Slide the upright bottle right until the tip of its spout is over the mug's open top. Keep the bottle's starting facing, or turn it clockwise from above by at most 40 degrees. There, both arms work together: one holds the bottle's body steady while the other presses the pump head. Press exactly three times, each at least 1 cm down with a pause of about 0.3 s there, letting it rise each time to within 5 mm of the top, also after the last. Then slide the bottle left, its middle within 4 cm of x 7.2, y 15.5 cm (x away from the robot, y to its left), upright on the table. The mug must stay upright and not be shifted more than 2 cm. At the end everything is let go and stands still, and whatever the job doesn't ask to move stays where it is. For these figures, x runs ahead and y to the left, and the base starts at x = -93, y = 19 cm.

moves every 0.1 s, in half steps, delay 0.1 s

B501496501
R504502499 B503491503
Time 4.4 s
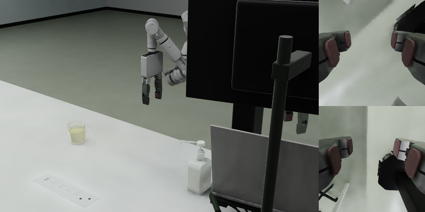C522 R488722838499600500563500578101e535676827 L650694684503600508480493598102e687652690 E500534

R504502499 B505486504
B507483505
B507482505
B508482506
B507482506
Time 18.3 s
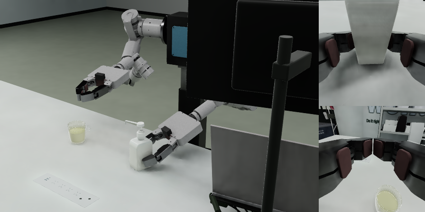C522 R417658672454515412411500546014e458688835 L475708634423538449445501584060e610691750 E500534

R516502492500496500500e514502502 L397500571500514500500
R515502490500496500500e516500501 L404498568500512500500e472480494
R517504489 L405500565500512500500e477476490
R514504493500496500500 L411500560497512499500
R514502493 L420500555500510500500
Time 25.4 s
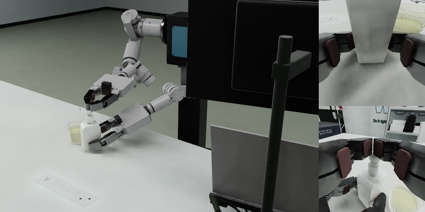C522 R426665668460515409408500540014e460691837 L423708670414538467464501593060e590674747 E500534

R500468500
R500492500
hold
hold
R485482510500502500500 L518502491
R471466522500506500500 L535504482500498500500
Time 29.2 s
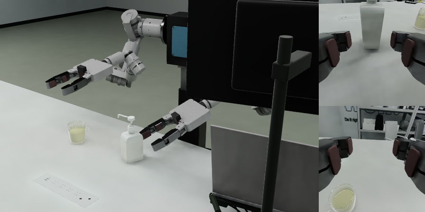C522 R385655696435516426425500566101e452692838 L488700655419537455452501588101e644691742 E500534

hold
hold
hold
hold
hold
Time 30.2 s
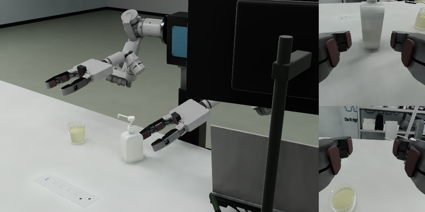C522 R385655696435516426425500566101e452692838 L488700655419537455452501588101e644691742 E500534

hold
hold
hold
hold
hold
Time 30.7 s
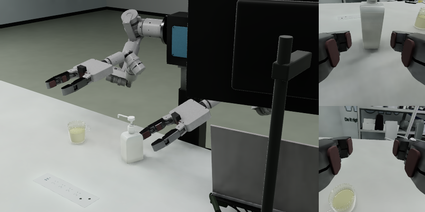C522 R385655696435516426425500566101e452692838 L488700655419537455452501588101e644691742 E500534

done
